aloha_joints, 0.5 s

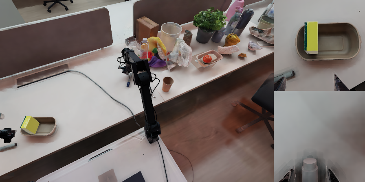R joints -9 131 107 -53 5 28, 482 -404 16, 17 -13 -98, -62 -79 -1, 39. L joints 17 66 62 -57 24 38, 281 319 194, 53 -25 -81, -44 -90 -1, 56. Camera -202 -86 862, 51 -28 -82, -46 -89 1
[0.302, 1.148, 1.091, -1.003, 0.415, 0.661, 0.63, -0.165, 2.282, 1.870, -0.927, 0.084, 0.484, 0.45]

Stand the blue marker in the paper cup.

[0.302, 1.148, 1.091, -1.003, 0.415, 0.661, 0.64, -0.165, 2.283, 1.870, -0.926, 0.082, 0.484, 0.00]
